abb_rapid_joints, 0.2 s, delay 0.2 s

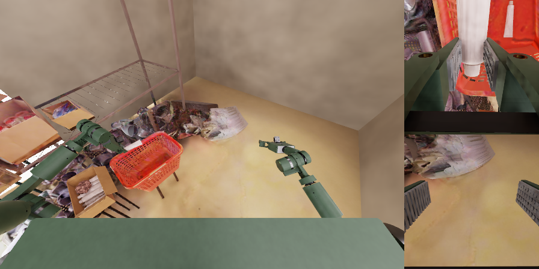R joints 113 -89 73 78 -9 -52 -158, 681 -419 751, 76 -1 -65, -1 -100 0, 85. L joints -115 -63 122 -90 -23 83 26, 626 509 746, 32 6 -94, -76 -57 -30, 22. Torso joints 162. Base. Camera 113 1 1466, 66 1 -75, 0 -100 -1
T_ROB_R: MoveAbsJ [112.7,-88.7,73.0,77.8,-8.7,-51.9,-158.4], vmax, fine, tool0;
T_ROB_R: g_MoveTo 85.2;
T_ROB_L: MoveAbsJ [-114.5,-63.0,121.6,-90.2,-23.0,83.1,26.2], vmax, fine, tool0;
T_ROB_L: g_MoveTo 22.4;
Set_torso [161.8];
Set_base [0.0,0.0,0.0];

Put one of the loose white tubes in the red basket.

T_ROB_L: MoveAbsJ [-114.5,-63.0,121.6,-90.3,-22.9,83.2,26.2], vmax, fine, tool0;
T_ROB_L: g_MoveTo 16.2;
Set_torso [133.6];
Set_base [-0.2,-0.1,0.0];
